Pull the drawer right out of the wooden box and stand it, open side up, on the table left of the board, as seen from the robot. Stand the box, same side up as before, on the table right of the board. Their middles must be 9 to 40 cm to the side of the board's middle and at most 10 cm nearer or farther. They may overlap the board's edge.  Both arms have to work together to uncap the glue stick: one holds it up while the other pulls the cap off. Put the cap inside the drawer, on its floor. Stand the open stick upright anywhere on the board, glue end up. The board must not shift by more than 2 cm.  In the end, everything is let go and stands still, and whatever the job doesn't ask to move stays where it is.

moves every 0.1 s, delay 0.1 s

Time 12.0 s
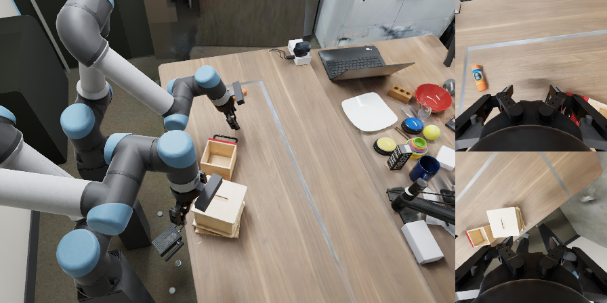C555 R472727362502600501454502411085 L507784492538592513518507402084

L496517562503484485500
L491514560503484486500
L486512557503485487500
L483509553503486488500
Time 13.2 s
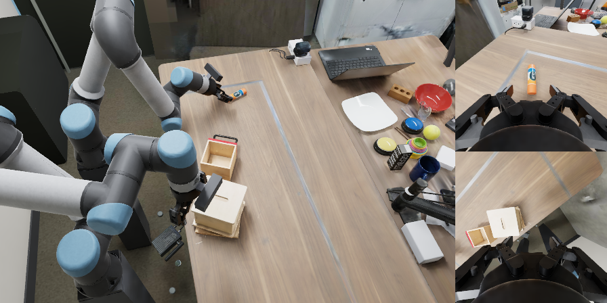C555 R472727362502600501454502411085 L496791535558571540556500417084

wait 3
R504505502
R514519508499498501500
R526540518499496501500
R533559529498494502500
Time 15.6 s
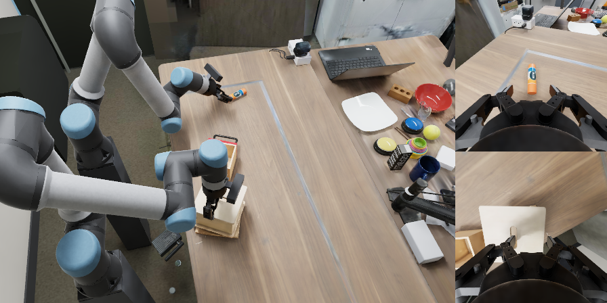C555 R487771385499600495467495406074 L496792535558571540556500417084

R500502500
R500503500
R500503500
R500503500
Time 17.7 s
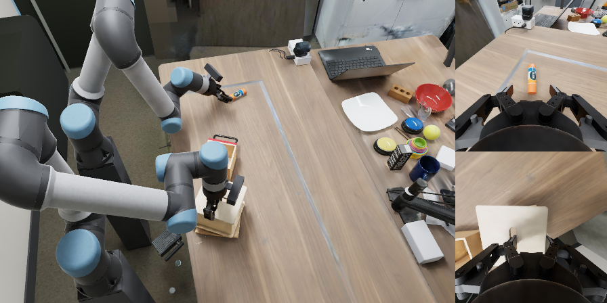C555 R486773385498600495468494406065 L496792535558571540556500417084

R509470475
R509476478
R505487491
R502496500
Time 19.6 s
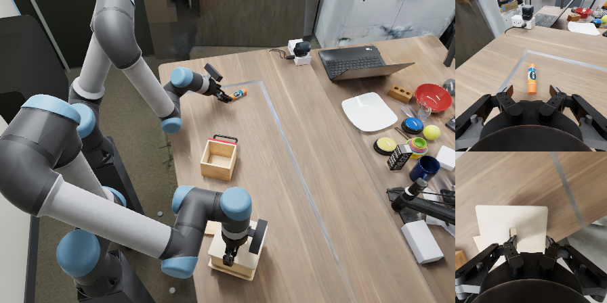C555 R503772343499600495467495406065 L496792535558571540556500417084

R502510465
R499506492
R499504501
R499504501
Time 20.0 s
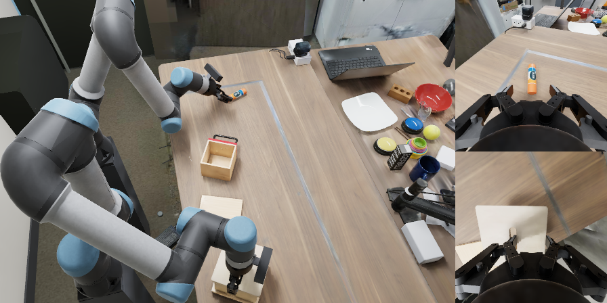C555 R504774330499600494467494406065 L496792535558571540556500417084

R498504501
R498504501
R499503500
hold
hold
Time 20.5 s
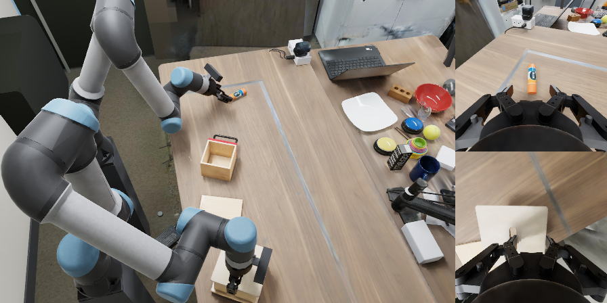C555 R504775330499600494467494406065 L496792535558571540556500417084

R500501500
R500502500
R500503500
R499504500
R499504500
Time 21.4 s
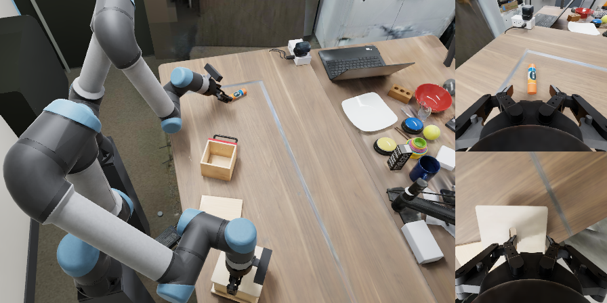C555 R504777330499600494468494406065 L496792535558571540556500417084

R499502500
R500500500
hold
hold
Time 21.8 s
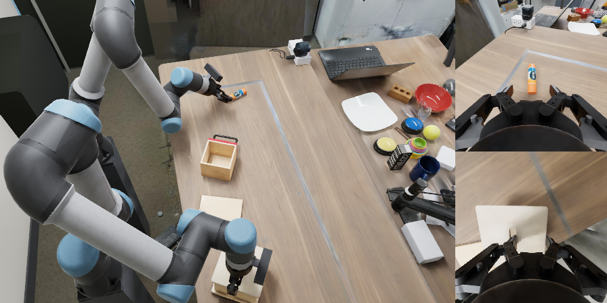C555 R504777330499600494468494406065 L496792535558571540556500417084

hold
hold
R500500500500500500514
R500500500500500500507
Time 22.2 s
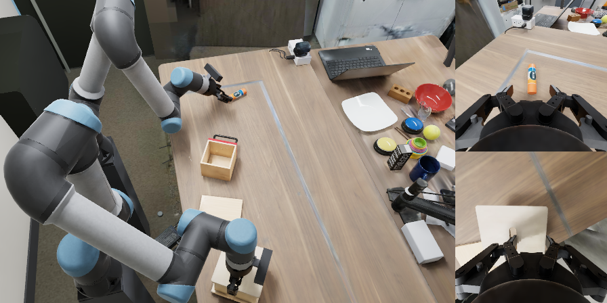C555 R504777330499600494468494406065 L496792535558571540556500417084

R500500500500500500507
hold
R500496500
R500492500
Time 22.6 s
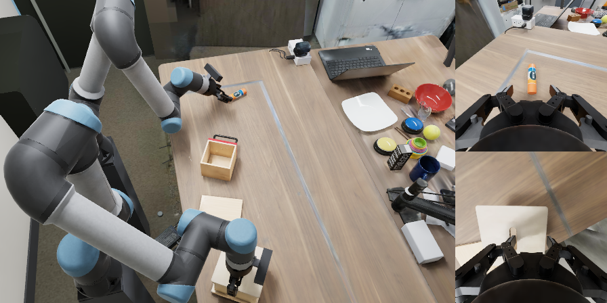C555 R504777330499600494468494406072 L496792535558571540556500417084

R500485500
R501479500
R501483500
R501490499
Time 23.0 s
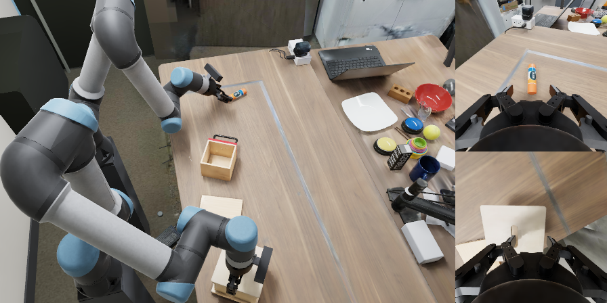C555 R504773330498600494468494406072 L496792535558571540556500417084

R501497499
R501497500
R501498500
R501498500
R501498500
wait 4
L502508501
L506524502
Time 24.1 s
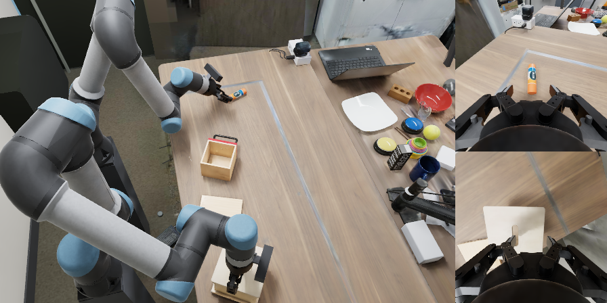C555 R504771330499600494468494406072 L496792535558571540556500417084

L507531503
L505521501
L502506500
hold
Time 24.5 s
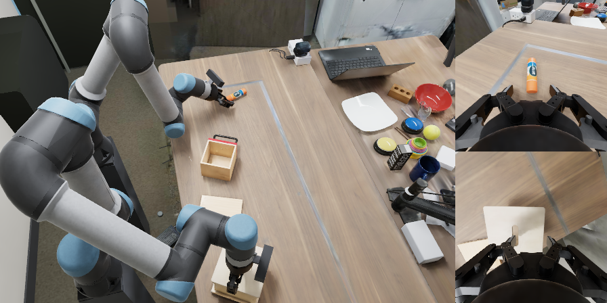C555 R504771330499600494468494406072 L498800535558571540556500417084

hold
hold
L501499500500500499460
L501499500500500499460
L501500500500500500460
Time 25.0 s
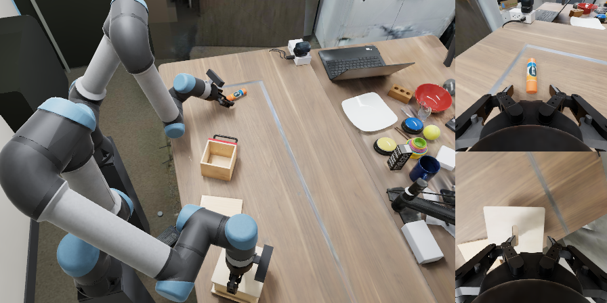C555 R504771330499600494468494406072 L498800535558571540556500417076

L500500500500500500460
L501500500500500500460
L501499500500500499460
L500500500500500500471
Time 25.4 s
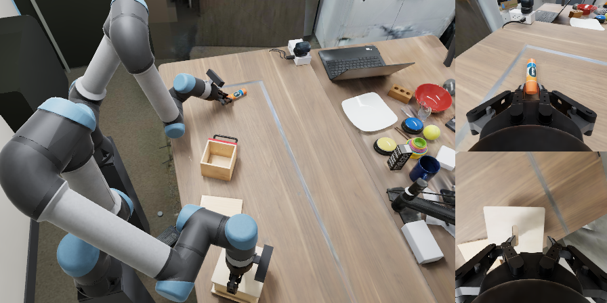C555 R504771330499600494468494406072 L498800535559571540556500417027

L499500500500500500475
L499493500500500500475
L499485500500500500475
L500470497496499504490
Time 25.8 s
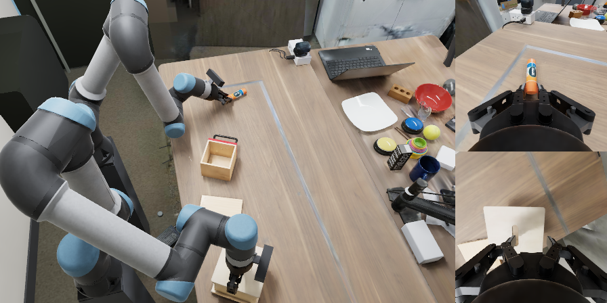C555 R504771330499600494468494406072 L498799535559571540556500417025

L500462494492498507490
L502455477489496509490
L503457463489496509490
L505459449489496509490
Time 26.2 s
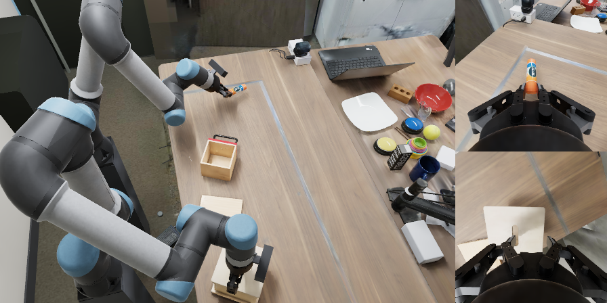C555 R504771330499600494468494406072 L498787531550579534559497419025

L506461448489496509490
L507462446489496509490
L507461446489496509490
L506466453488497509490
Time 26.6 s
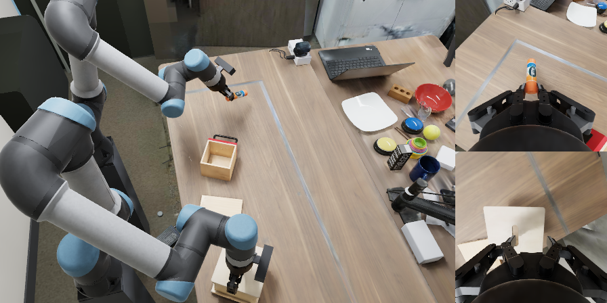C555 R504771330499600494467494406072 L500774512538589525564494423025

L505472461488496509490
L503484479492498505490
L502491490497499502490
L501497499
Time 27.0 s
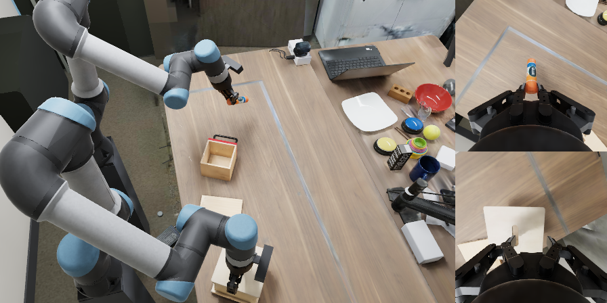C555 R504771330499600494467494406072 L501766500528595515567492426025

L501497500
L501498500
L501498500
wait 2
R499492511500496494513 L501491488495498504490
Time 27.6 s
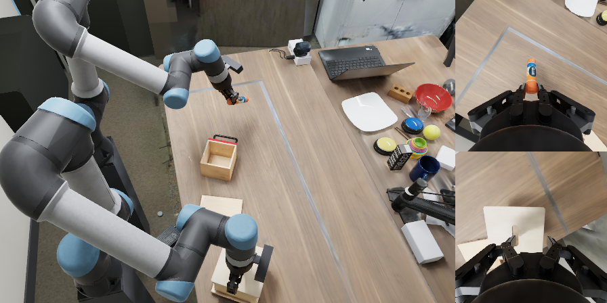C555 R504771330499600494467494406072 L501765500528595515567491426025

R498484522500493489513 L502483475491496508490
R496473539501490485512 L504471457487495511490
R495468547501490485500 L505467448487496511490
R494464553501490485500 L505463443486496511490
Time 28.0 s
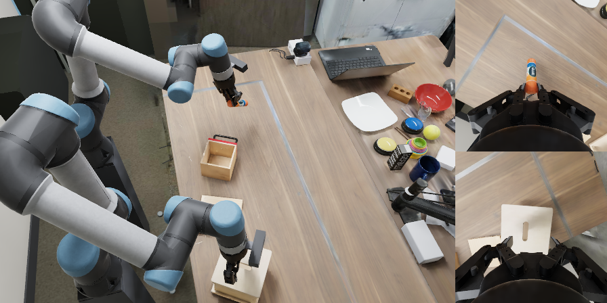C555 R504764339513599495475498403085 L502759490518598505571490430025

R493465553501490485500 L505463443487496511490
R493465553501490485500 L505464443487495512490
R493466553501490485500 L505465442487496512490
R493465553501490485500 L505465442486495512490
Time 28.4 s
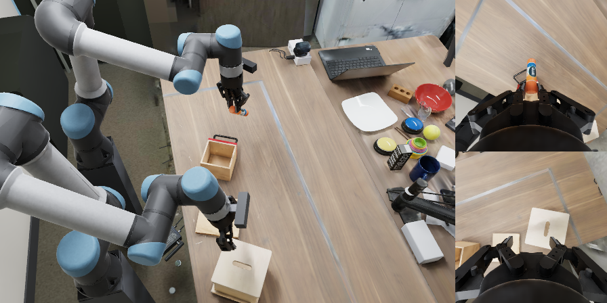C555 R502750358533594498488503401085 L503745469505599489576490436025

R493466553501490486500 L505465442487496512490
R492466553501490486500 L505465443487495512490
R493467553501490486500 L505466443487496512490
R493466552501490485500 L505466443487495512490
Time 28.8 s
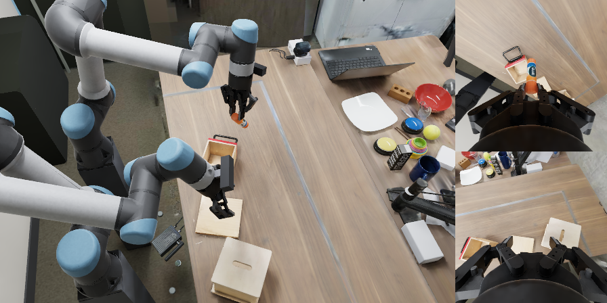C555 R500737377550586505501505400085 L505731449491596473581491442025

R494466552501490486500 L506466442487496512490
R494467548501490485500 L506468446487496512490
R495469544501490485500 L505471450486496512490
R496475537500490485500 L504475458487495512490
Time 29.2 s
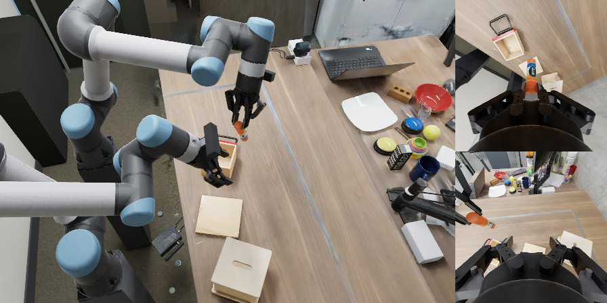C555 R498724395565575513515505401085 L507718429480588456585493448025

R496478534500490486500 L504478462487495513490
R497485527500490486500 L503483470487496513490
R497489522500490486500 L503487475487496512490
R499497511500494491500 L502494486492497508490
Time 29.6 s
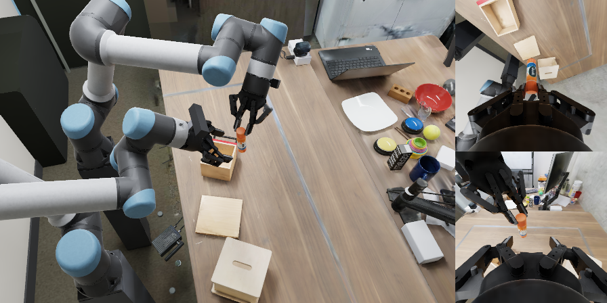C555 R497714407576561523528502404085 L508709416471575441588498453025

R499502505500497497500 L502499494496498504490
R500506500 L501503500
R500506500 L501504500
R500506499 L501503500
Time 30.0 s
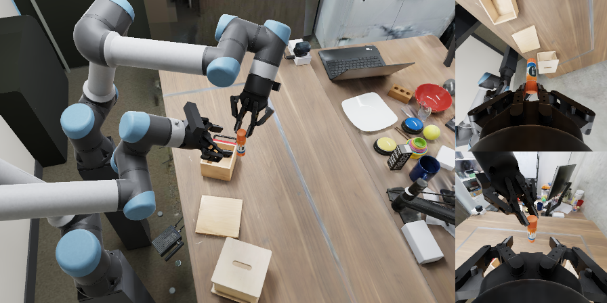C555 R497713409578556526532500405085 L508708413469571437589500455025

R500506499 L500503500
R500504499 L500502500
hold
hold
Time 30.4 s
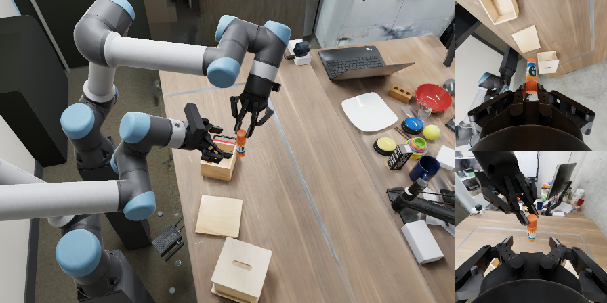C555 R497714409578557526532500405085 L508708413468570437589500455025

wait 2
R513509504
R537527512
R546536515
R531524510
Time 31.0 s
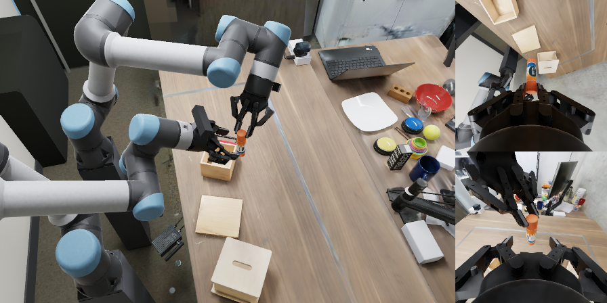C555 R504720411578557526532500405085 L508708413468570437589500455025

R510506503
R501497501
R501497501
R500498500
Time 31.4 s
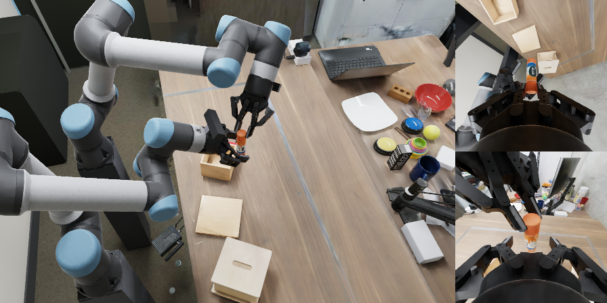C555 R509724413578558526532500405085 L508708413468570437590500455025

R500498500
hold
R500499500500500500460
R500500500500500500460
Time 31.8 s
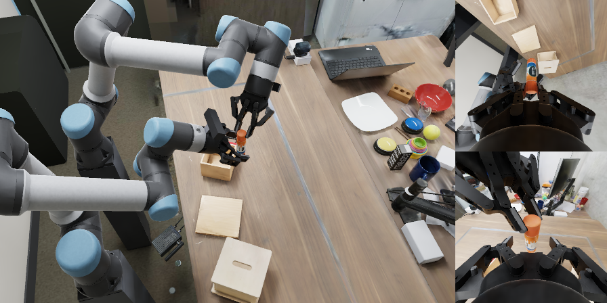C555 R509724413578557526532500405084 L508708413468570437590500455025

R500500500500500500460
R500499500500500500460
R500500500500500500460
R500500500500500500460
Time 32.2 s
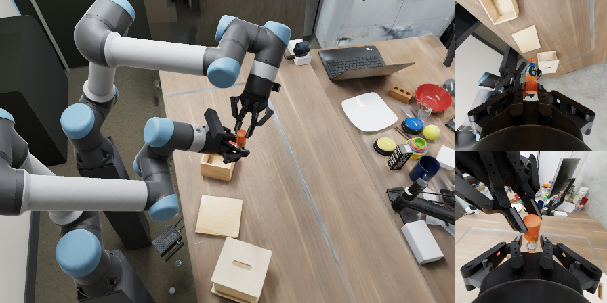C555 R509724413578557526532500405036 L508708413468570437590500455025

R500500500500500500471
R500500500500500500475
R500500500500500500475
R500500500500500500475 L500498500
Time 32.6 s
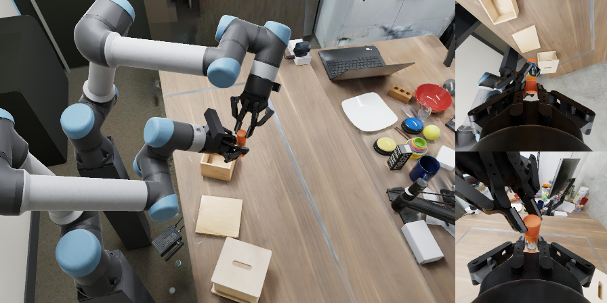C555 R509723413578557526532500405026 L508708413468570436590500455025

L500495500
L500490500
L500485500
L500479500
L500475500
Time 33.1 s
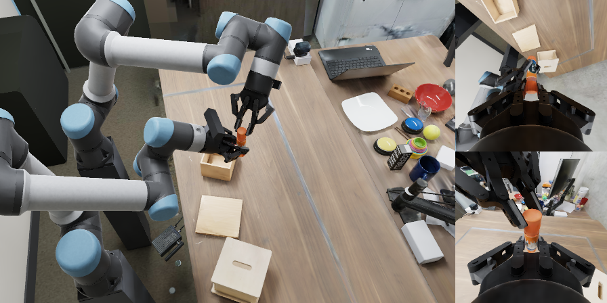C555 R509723413578557526532500405026 L508705413468570437590500455025

L500482500
L500492500
hold
hold
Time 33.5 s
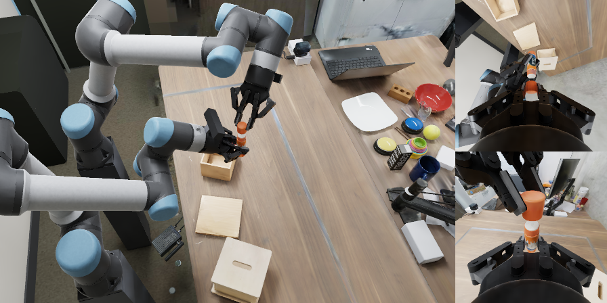C555 R509723413578557526532500405026 L508699413468570437590500455025

R501503500
R504511499
R508523498
R512537497
R513548496
R512557494
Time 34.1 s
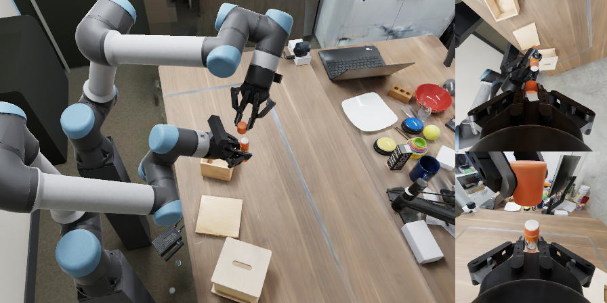C555 R512732412578557526532500405026 L508699413468570436590500455025

R509563491
R505567489
R500568487
R494567485
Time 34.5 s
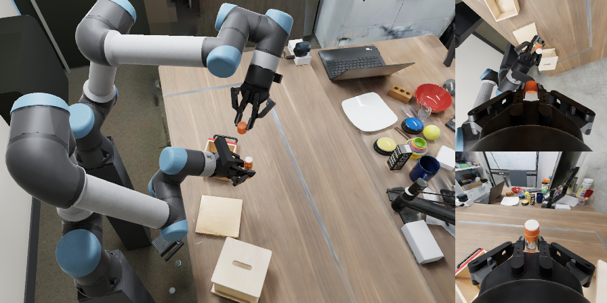C555 R516753409578557526532500405026 L508699413468570437590500455025

R488564484
R483558484
R479553485
R477545486
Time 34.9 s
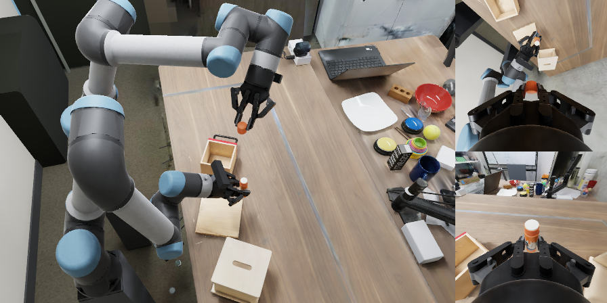C555 R511775404578557526532500405026 L508699413468570437590500455025

R476537487
R478529489
R480523491
R485516494
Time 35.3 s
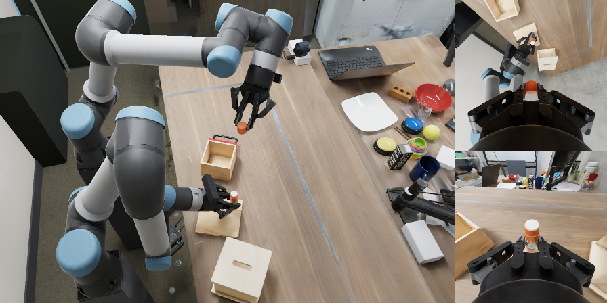C555 R504788399578557526532500405026 L508699413468570437590500455025

R490510496
R495505498
R497503499
R498501500
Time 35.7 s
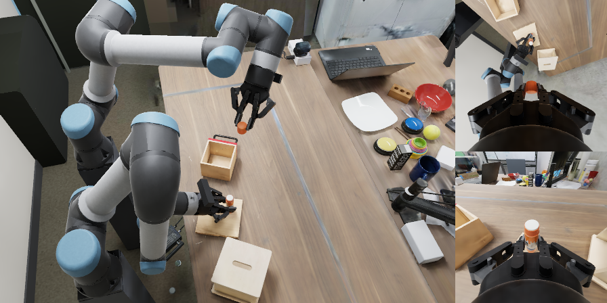C555 R501791398578557526532500405026 L508699413468570437590500455025

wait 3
R500501500
R500502500
R500503500
R500503500
R500503500
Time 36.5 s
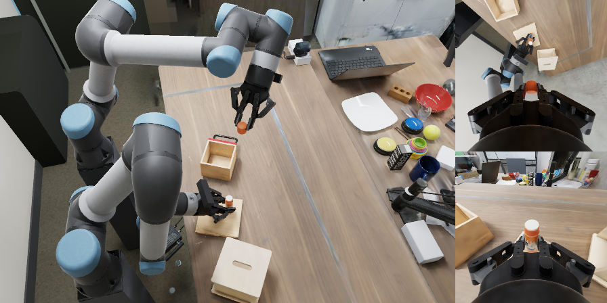C555 R500792398578557526532500405026 L508699413468570437590500455025

R501503500
R501503500
R501503500
R501503500
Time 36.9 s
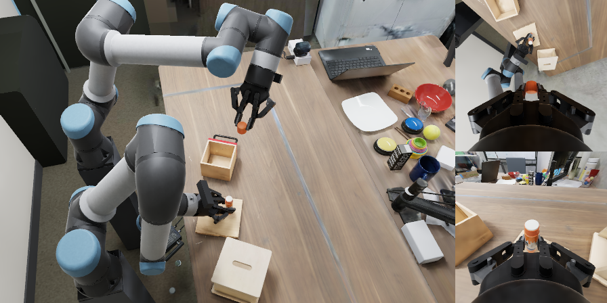C555 R500793398578557526532500405026 L508699413468570437590500455025

R501503500
R500500500
hold
R500499500
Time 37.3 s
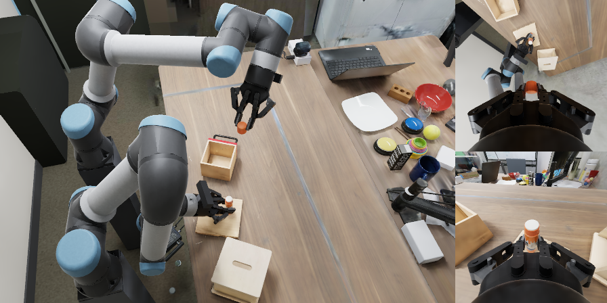C555 R500793398578557526532500405026 L508699413468570437590500455025

hold
hold
hold
L500506502501501499490
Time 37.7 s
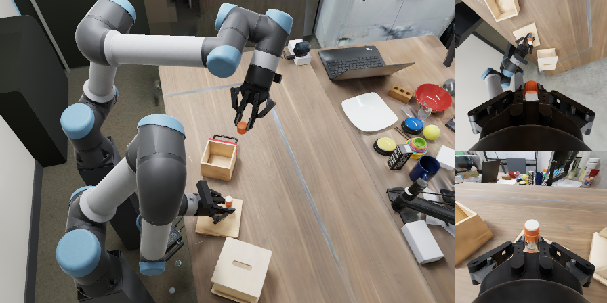C555 R500793398578557526532500405026 L508699413468570437590500455025

L499524508504504496490
L498549516507509492490
L494573525510513488490
L490589533512517487490
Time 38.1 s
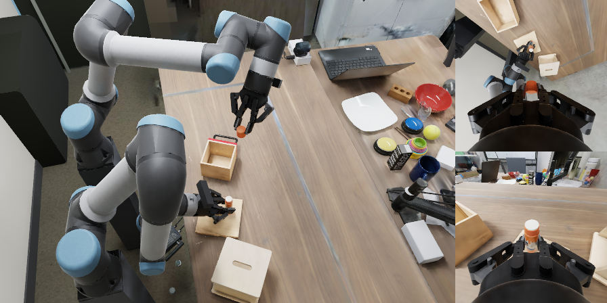C555 R500793398578557526532500405026 L508711417469576443586497449025

L484599540514519486490
L479601545515521486490
L473596548516521486490
L470586548515520488490
